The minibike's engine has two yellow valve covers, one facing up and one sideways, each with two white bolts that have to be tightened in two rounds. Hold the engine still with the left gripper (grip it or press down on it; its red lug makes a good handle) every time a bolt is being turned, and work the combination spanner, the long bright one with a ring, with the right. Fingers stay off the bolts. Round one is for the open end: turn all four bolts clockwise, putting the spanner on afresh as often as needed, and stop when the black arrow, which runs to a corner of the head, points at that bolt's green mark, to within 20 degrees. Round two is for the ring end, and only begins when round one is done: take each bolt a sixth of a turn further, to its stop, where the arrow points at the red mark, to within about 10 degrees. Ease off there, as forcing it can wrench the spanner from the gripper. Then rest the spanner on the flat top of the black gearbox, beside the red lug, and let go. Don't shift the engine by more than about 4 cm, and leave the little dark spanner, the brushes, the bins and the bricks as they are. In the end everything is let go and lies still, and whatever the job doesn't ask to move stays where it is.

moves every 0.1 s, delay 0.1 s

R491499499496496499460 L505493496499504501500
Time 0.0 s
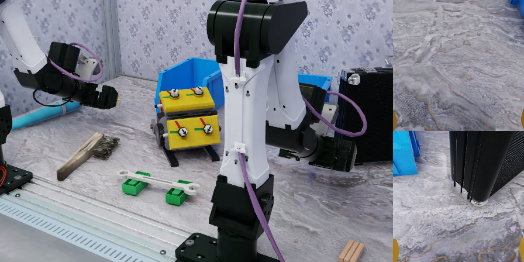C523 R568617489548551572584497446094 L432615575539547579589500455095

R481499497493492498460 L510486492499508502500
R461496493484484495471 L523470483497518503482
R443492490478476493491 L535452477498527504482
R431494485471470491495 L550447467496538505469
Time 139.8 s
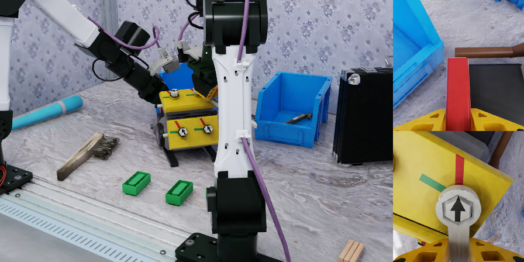C523 R507594517489595528574489567014 L484611554573565519526500403016

R505481489
R507484486
R507486485
R505486485
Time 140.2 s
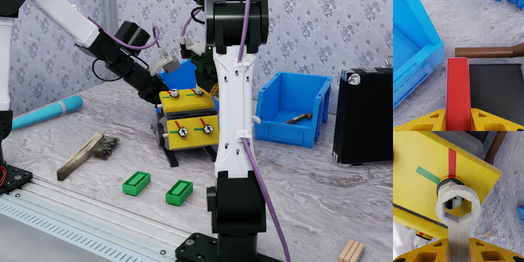C523 R509592517490596528574489566014 L484611554573565519526500403016

R502485486
R499486486
R498487486
R498489487
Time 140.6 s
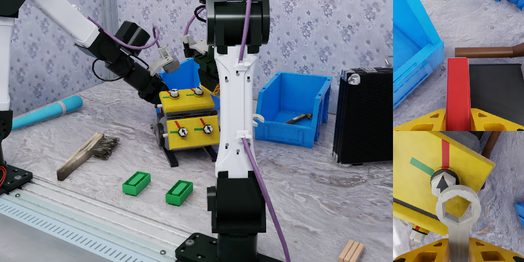C523 R510592517490595528574488566014 L484611554573565519526500403016

R498489487
R498489487
R498490489
R498493493
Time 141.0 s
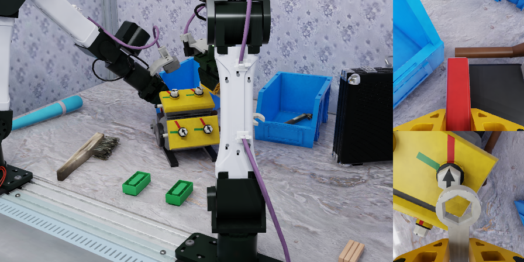C523 R510590514490595529574487567014 L484611554573565519526500403016

R498499496
R498503499
R498504500
R498502501
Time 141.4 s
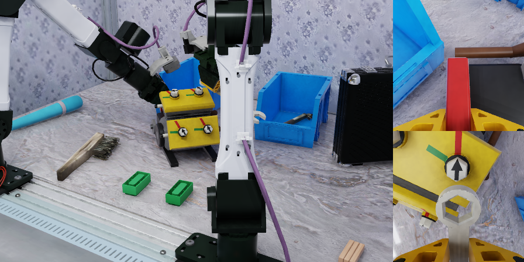C523 R510588512490595529573487567014 L484611554573565519526500403016

R498502501
R499501502
R499501502
R499501502
R499501502
R500501502
R500501502
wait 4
R490501500501502496490
R480501499502504492490
R461500496504509484490
R449500494507514477490
R455501496510516476490
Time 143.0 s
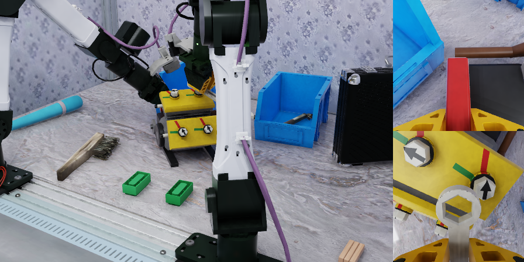C523 R497589511499596529571480567014 L484611554573565519526500403016

R470503500512519477490
R496506506510518483490
R511507510508516487490
R515502510507512491490
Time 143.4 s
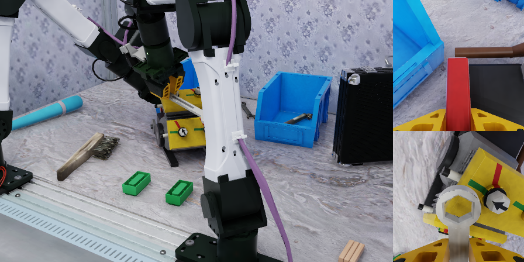C523 R485591508515593533572467561014 L484611554573565519526500403016

R512499509507508494490
R510499508506506495490
R509500507505505495490
R508500506504504495490
